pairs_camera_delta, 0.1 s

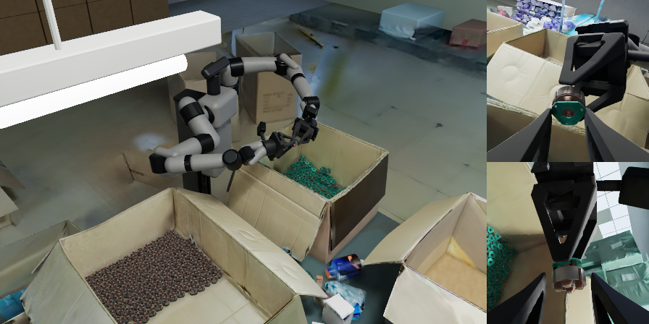R 181 -72 1634, 84 -17 51, 33 -59 -74, 39. L 203 -83 1657, -53 57 -63, -84 -48 26, 28. Base. Camera 2072, 0 -83 -56

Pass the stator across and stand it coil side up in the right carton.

R: position x=+4 y=-2 z=+2 rotation rx=-0.1 ry=-0.1 rz=-0.1 | L: grip=-6 | base forward=+0 left=+0 turn_left=+0.0
